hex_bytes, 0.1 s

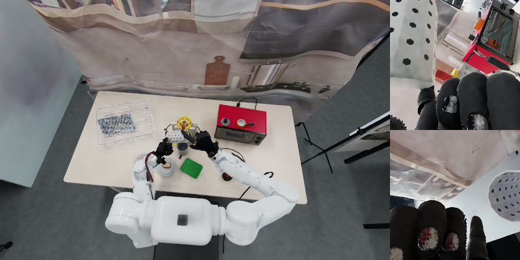R 1 946 473, -65 48 59, 36 88 -31, 87, tips -55 -94 194, -52 -223 194, -4 -127 90, 6 -125 86, 10 -126 69. L -108 1014 471, 67 -70 25, 39 61 69, 62, tips -50 114 192, -38 192 188, -11 134 94, -1 132 79, 10 126 67. Camera 1305, 1 89 46, 100 -1 0

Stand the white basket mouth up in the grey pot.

7E98088457EA80381B016800800800800800800800800800800800800800800800800800800800800800C93800800800800800800800800800800800800800800800
